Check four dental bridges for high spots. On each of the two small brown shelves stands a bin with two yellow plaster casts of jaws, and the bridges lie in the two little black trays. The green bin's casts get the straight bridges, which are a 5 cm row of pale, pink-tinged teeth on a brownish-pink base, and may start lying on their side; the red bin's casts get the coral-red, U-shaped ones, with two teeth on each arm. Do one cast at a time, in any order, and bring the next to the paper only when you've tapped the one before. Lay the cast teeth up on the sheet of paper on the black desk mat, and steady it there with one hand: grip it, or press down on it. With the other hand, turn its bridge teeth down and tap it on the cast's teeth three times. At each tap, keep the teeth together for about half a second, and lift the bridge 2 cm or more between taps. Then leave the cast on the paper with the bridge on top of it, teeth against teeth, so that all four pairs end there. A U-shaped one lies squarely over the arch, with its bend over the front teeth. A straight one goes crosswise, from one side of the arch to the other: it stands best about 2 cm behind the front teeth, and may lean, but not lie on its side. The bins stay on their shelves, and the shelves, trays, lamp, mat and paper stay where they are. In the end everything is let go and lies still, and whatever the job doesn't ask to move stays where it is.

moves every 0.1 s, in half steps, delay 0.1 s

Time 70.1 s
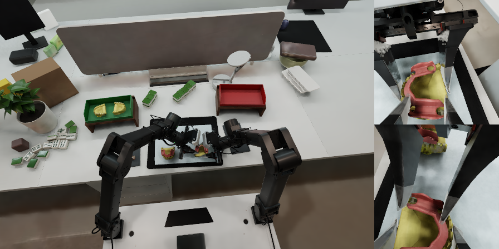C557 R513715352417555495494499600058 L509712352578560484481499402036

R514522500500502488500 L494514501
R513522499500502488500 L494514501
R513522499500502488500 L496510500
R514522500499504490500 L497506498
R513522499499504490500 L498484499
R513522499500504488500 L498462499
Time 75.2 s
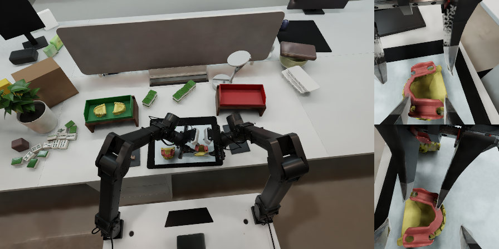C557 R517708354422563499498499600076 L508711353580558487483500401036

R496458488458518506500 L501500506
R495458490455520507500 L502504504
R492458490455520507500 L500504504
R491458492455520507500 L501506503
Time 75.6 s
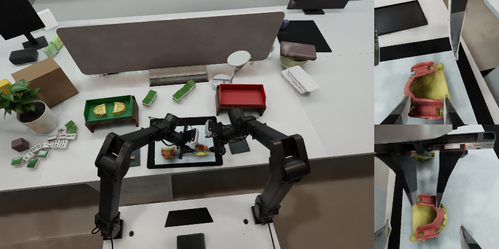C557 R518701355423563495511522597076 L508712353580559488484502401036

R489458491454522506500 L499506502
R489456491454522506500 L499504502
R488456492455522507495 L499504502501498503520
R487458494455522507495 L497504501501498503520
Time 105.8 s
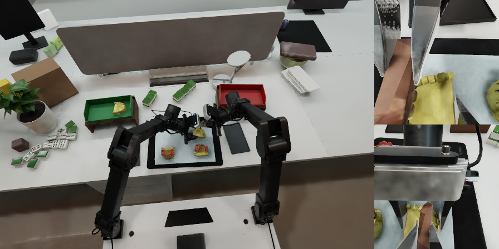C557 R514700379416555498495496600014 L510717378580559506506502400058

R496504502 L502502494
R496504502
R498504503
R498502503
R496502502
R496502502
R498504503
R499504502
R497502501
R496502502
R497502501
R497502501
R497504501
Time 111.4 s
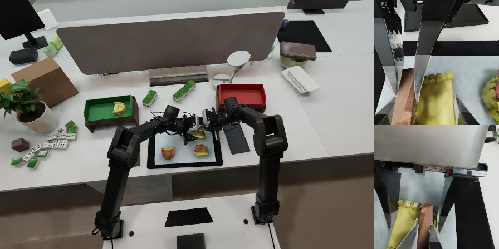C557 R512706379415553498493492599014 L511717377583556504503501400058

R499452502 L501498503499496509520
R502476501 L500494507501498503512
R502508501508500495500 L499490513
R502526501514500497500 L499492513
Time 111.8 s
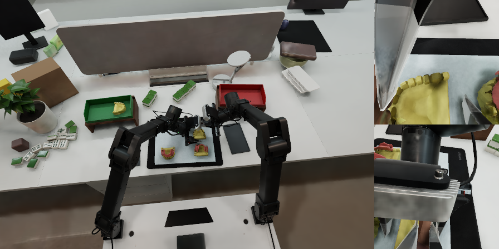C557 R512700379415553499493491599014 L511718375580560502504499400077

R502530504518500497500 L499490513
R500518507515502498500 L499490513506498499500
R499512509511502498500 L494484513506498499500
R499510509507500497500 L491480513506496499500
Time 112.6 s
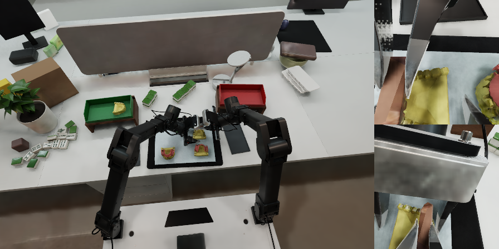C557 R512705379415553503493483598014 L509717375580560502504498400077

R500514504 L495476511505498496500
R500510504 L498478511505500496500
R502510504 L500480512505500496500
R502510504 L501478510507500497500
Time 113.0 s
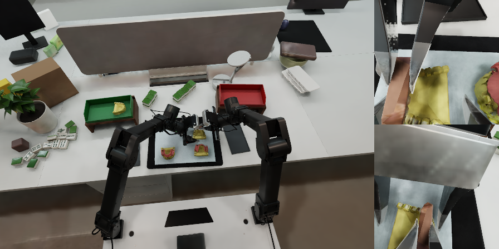C557 R512705379415553503493483598014 L508716375579561503505498400077

R501508503 L502480511507500497500
R501508503 L502480511507500497500
R501508503 L500480512505498496500
R501508503 L500480512505498496500
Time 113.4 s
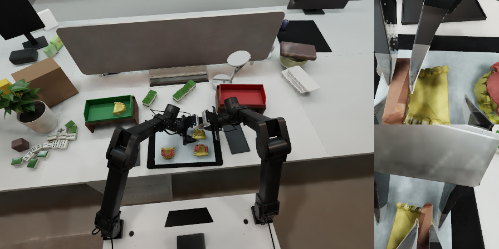C557 R512706379415553503493483598013 L508716375579561502504498400077

R501508503 L502480511507498497500
R502506501 L502480511507500497500
L501480513507498497500
L500480512505498496500
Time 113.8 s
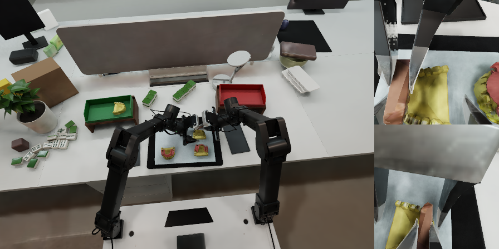C557 R512707379416554503493483598013 L508716375579561502504498400077

L501480513507498497500
R502502497 L485456509507498497500
R504502493504498500500 L467432507507498497500
R502502497 L449426505504488498500
R499498502 L441436500498480499500
R498498503 L443454497493470503500
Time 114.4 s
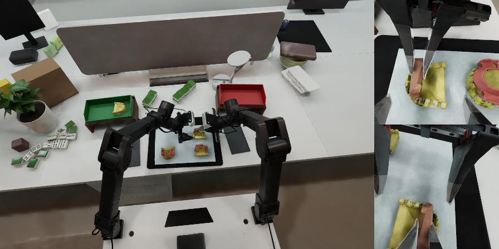C557 R513708378416554503492482598013 L502708374579561505508498400077

R499504502 L445462501491460506500
R499506502 L446466503491456506500
R499506502 L444468507492456505500
L441472507492454505500
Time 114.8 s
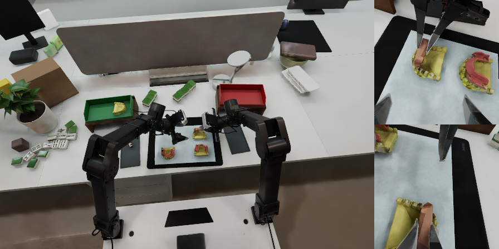C557 R512709379416554504492481598013 L491703370573566517530490405077

L442474506491454506500
R500500500497500501526 L442476506491454506495
R500500500497500501526 L440478505491456506495
R501498498500500500515 L438484503491456506490
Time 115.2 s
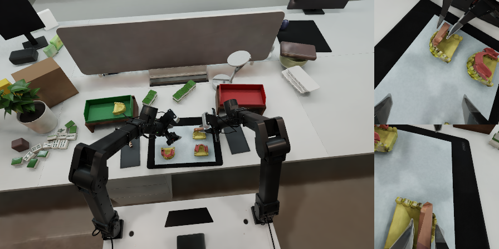C557 R512709379416554503492481598030 L481700368563572529555484418074

R500496500 L438486501490454508490
R506482499 L438486501490454508490
R512464500 L438486501490454508490
R515444498499500502500 L436490500490454508490
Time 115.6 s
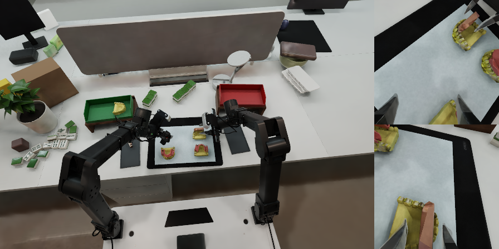C557 R513708378416554503492482598038 L470700366550578537575482437060

R518432495 L435492499490454508490
R512444489484508499500 L435492499491454506490
R508458488469514497500 L435494499491454506490
R503468488460518496500 L435496499490454508490
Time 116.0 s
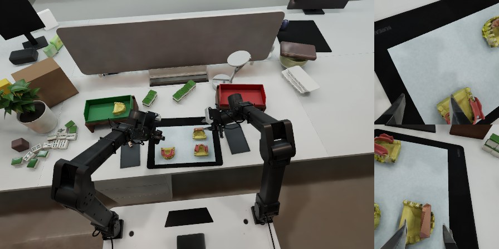C557 R516699378416555503494486599038 L459700363535584541590481461046

R503470488458520495500 L435496499490454508493
R501472487458522495500 L436498497490454508500
R499470487459522493500 L436498497490454508500
R497470486459522493500 L436500497491454511500
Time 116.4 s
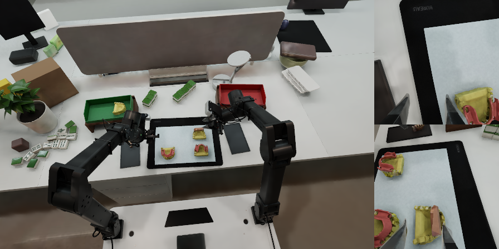C557 R516694377418558499507511599038 L448702361520590539598484488038

R496470483459522493500 L435498499492454509500
R496472483458522495495 L435502499492454509500
R495472482461520494495 L436506500492456509500
R496480488474514496494 L457502504496470507500
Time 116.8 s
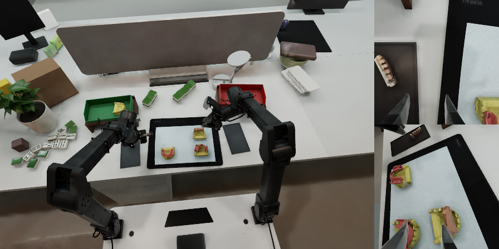C557 R515689375420560495520534592035 L438703358505594534598489515038

R498484489476512497500 L463502505497474508500
R498482489476512497500 L463504505497474508500
R496482491479512496500 L459506505497472508500
R496488491482510495500 L467502507498478506500
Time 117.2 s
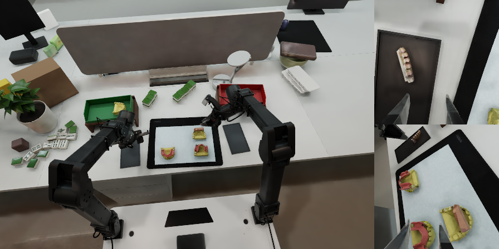C557 R514686373421561492528547584031 L432706357497596528595494530038

R496490491483508496500 L475502510501482506500
R497490493485508498500 L477502509501484506500
R497490493485508498500 L477504509500484507500
R497490493485508498500 L479504510500484507500
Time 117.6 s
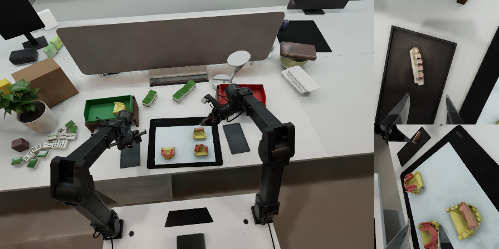C557 R513685372422561491532554578031 L430708357493597525592497539038

R497492493485508498500 L479504510501484506500
R497492493485508498500 L479502510501484506500
R499494494491504499500 L484496511504488505500
R499496497 L487492509504494505500
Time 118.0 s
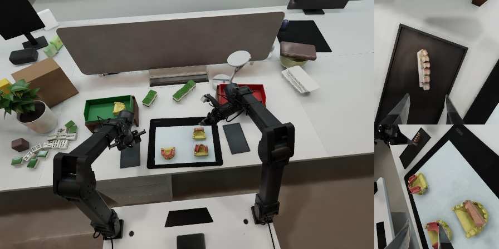C557 R513683372422561489536559572031 L428710357490597522589499546038

L489492510505496503500
L489492510505496503500
L489492510505496503500
L491492511505496503500
L491492511505496503500
L491492511505496503500
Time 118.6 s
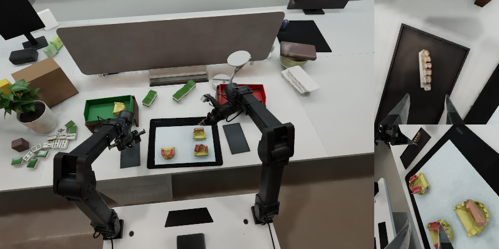C557 R513683371422561489537560571031 L428710357490597521589499546038

L491492511505496503500
L491492511505496503500
L490494508504498505500
L494496506
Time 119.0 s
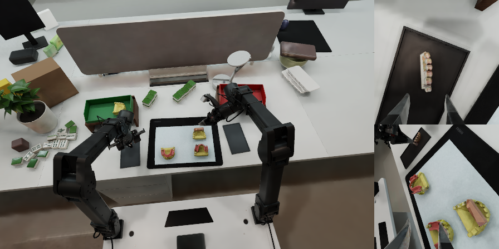C557 R513683371422561489537560571031 L427710358489597522588500547038

L498496503
L498496503
L498496503
L498496503
L499498502
L499498502
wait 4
L497512505
L495528508
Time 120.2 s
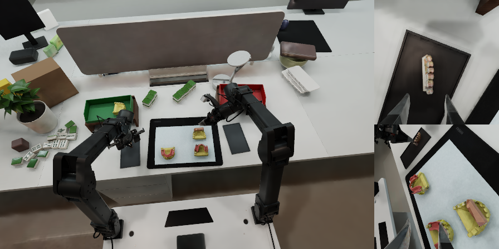C557 R513683371422561489537560571031 L426709358487596523588500548038

L493538507
L493540507
L495530508
L497524505
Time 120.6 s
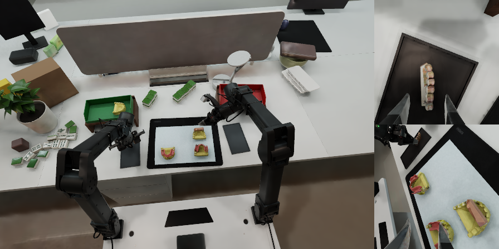C557 R513683371422561489537560571031 L425715360487596523588500548038

L499514502500500500495
L500508500500500500495
L500504500500500500492
L501504498498500499492
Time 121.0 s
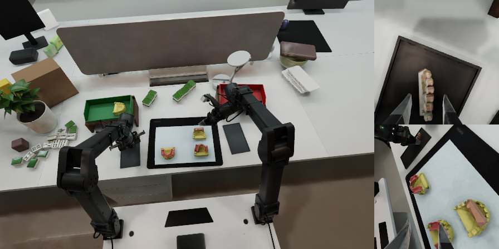C557 R512683371422561489537560571031 L425717360487596524588500548032

L501504498498500499492
L501504498498500499492
L501502498498500499492
L501502498498500499492
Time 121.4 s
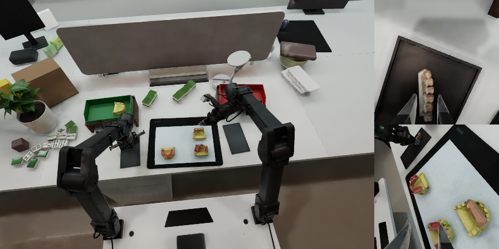C557 R512683371422561489537560571031 L425717360487596524588500548019

L501504498498500499492
L499504497498500499493
L501504498498500499494
L501504498498500499495
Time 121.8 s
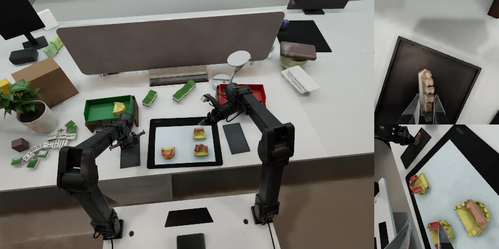C557 R512683371422561489537560571031 L425717360487596524588500548015

L501504498498500499495
L508482491500502500506
L517460485502504501500
L524452485512516503500
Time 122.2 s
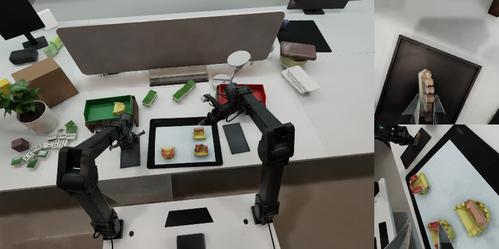C557 R512683371422561489537560571031 L425716360487596524588500548015

L522458488523524505500
L524468489526530507500
L527468496530532509500
L532468499531534508500
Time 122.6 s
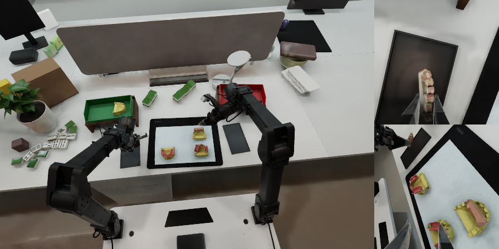C557 R512683371422561489537560571031 L430709356489592538594497534015

L531468500531534508500
L532468499531534508500
L534470498531532508500
L536470499532532509500
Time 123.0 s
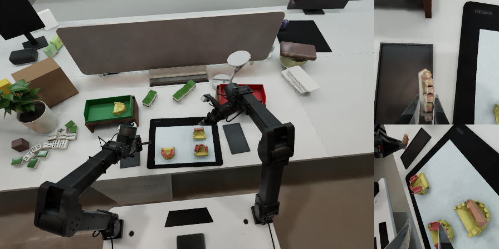C557 R512683371422561489537560571031 L437703354496581558599497510015

L536470499532532509500
R494496491485508498500 L536470499532534509500
R485490483472514496500 L538470500531534508500
R480486480463518495500 L540470500532534506500
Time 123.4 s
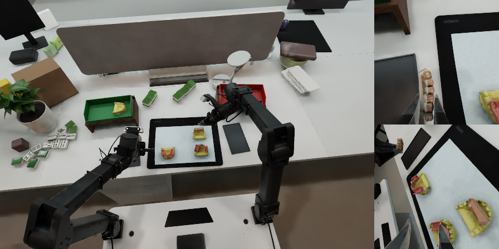C557 R512683371422561488539563567031 L442700352504571570600502492015

R479486477461520494500 L544470497532534506500
R481488478459522493500 L546470499532534506500
R479488477459522493500 L546470499532536506500
R478484479461520494500 L547470497533536507500
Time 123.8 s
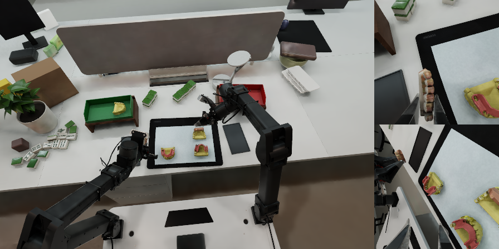C557 R508681367423561482549575544031 L448696351516558580596510473015

R479484477461520494500 L547470497533536507500
R480484480460520496500 L547470497535536505500
R480486480459522493500 L548468495533536504500
R478486479461522494500 L550468496533536504500
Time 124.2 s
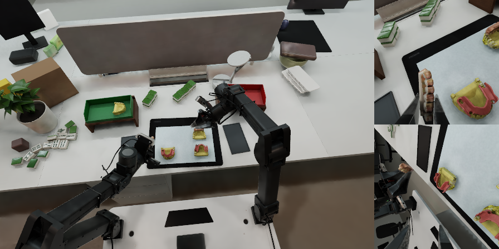C557 R503678363422558477556581518031 L456694350531545584587521456015

R477488476461520494500 L550468496535536505500
R478486479461520494500 L551472495535536505500
R478486479461520494500 L551470495535536505500
R478486479461522494500 L551470495535536505500
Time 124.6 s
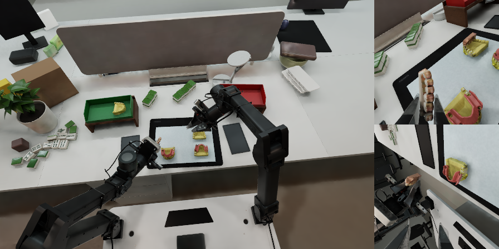C557 R499676359421555473560580490031 L463690349547531582576533444015

R477488480463520495500 L549472493535536505500
R484492488476514497500 L535478494524524503500
R487494491481512497500 L529478495522522502500
R487494491481512497500 L528482497521522501500
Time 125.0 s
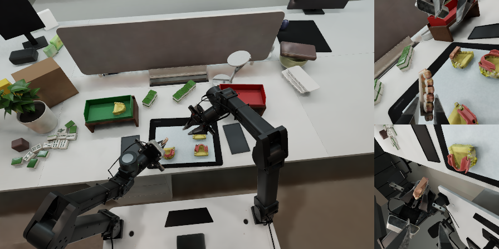C557 R495675356420552470560573467031 L470688349560521577564545438015

R487494491481512497500 L531482496521522501500
R489496491485508498500 L524482496518516502500
R492496495487508499500 L522482500516514501500
R492498495487508499500 L521486501516516501500
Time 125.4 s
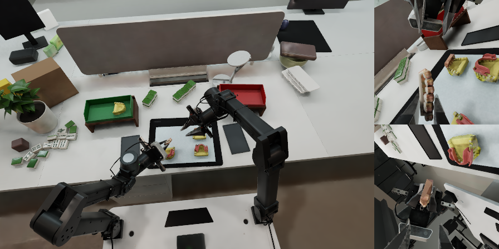C557 R493675355419550469559567455031 L474687349567516572557552436015

R490500494487508499500 L522486502516518501500
R490500494488506500500 L521484501516516501500
R493498496493504500500 L517484499514512500500
R497496498 L510488499510508499500
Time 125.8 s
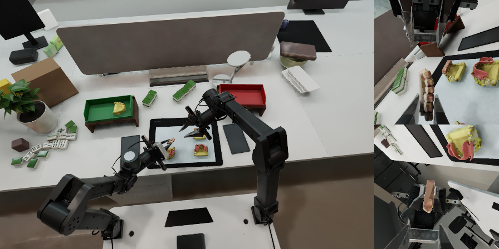C557 R491676353418548469557562447031 L477687350573512568551557435015

L506490499506506499500
L504490498
L505492496
L505492496
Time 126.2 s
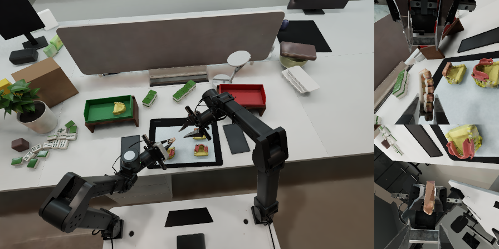C557 R491675353418548469557562445031 L477686350574511567550558435015

L505492496
L505492496
L505492496
L505492496
L504494498
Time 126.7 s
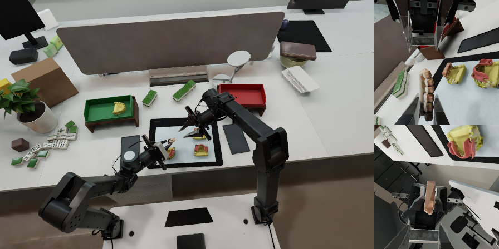C557 R491675353418548469557562446031 L478686350574511566550558435015

L504496498
L504496498
L504496498
L504496498
L504496498
L504494498
L504494498
L503496499
L501496498
R486512496499504497500 L501496498
R472522492498506496500 L501496498
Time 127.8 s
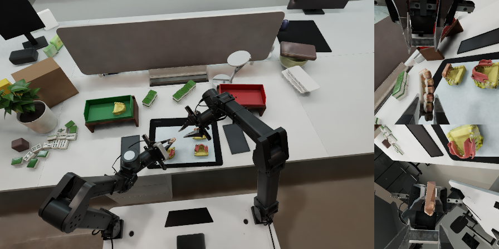C557 R490676353418548469556562445031 L478686350574510566549558435015

R462526492498506496500 L501496498
R462528497498506496500 L501496498
R472522499
R478516500
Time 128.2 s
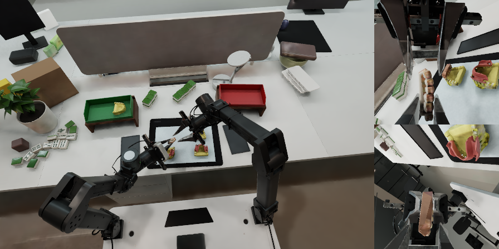C557 R484680350418548469556560443031 L478686349575510566549558435015

R489510502501502498495
R497508505501502498495
R501508506501502498492
R501506506501502498492
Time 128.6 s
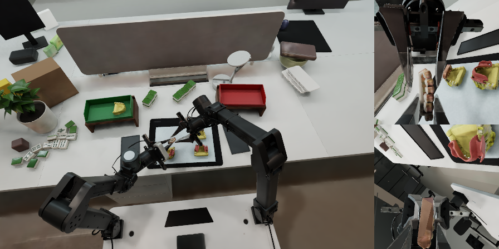C557 R482681350418548470556560443026 L478685349575510566549558435015

R500506504501502498492
R500504504501502498492
R500504504501502498492
R500504504501502498493
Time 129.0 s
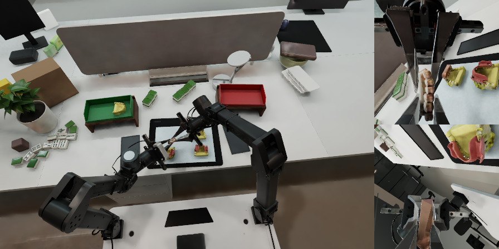C557 R482681350417548470556560443015 L478685349575510566549558435015

R501504506501502498494
R501504506501502498495
R501504503501500498495
R501504503501500498506 L502500501500500500520
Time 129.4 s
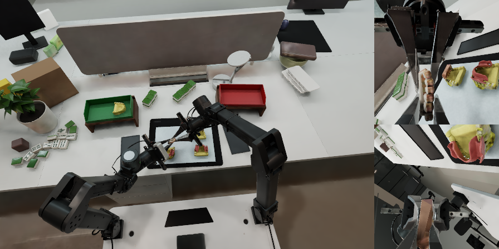C557 R482681350417548470556560443014 L478685349575510566549558435015

R501504503 L502500501500500500520
R500504504 L500500500500500500512
R501504506
R501502506
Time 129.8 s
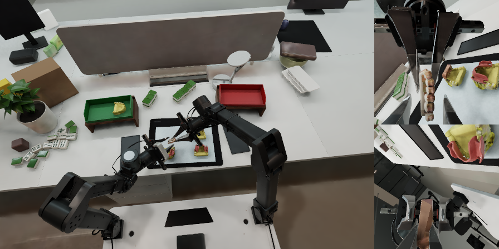C557 R482681350417548470556560442014 L478685349575510566549559435034

R501504503
R500504504
R500504504 L477498492
R500504504 L452494482
